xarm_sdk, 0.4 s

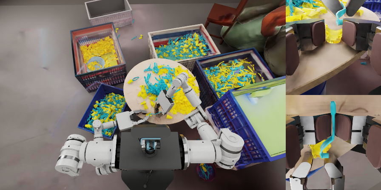R 385 -89 16, -19 26 -95, -93 -37 8, 13. L 380 -1 19, 32 -93 -16, -95 -32 0, 27. Camera -102 27 1354, 46 1 -89, 0 -100 -1
right.set_servo_cartesian([384.6, -89.4, 16.2, 175.0, 18.0, -70.0])
right.set_gripper_position(108)
left.set_servo_cartesian([379.6, -1.0, 19.1, -179.8, -80.7, -71.5])
left.set_gripper_position(228)

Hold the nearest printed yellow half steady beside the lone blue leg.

right.set_servo_cartesian([385.6, -89.9, 13.2, 175.0, 17.6, -70.0])
right.set_gripper_position(106)
left.set_servo_cartesian([379.7, -1.0, 19.1, -179.6, -80.7, -71.7])
left.set_gripper_position(224)
